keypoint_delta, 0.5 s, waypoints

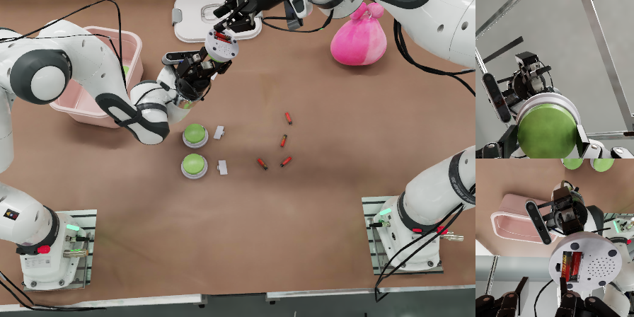R -51 729 660, -81 59 -6, 7 -1 -100, 36. L -58 782 613, 50 -87 3, -78 -46 -43, 66. Camera 1195, -1 92 39, 100 1 0

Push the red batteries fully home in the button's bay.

R503499497500500500499499500 L500500500530518517470482483
